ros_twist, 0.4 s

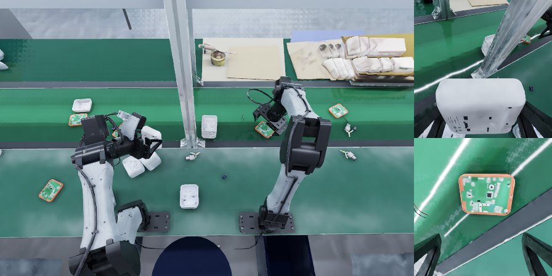R 385 -258 68, 7 13 -99, -69 -71 -14, 93. L 242 187 218, 59 -54 -60, -51 -83 24, 78. Camera -103 -5 866, 47 0 -88, 1 -100 1

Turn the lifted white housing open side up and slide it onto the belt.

right_twist: {linear: {x: -0.069, y: 0.078, z: 0.059}, angular: {x: 0.39, y: -0.32, z: 0.04}}
right_gripper: {position: 0.093}
left_twist: {linear: {x: -0.023, y: -0.122, z: 0.024}, angular: {x: -0.09, y: -0.39, z: -0.29}}
left_gripper: {position: 0.072}
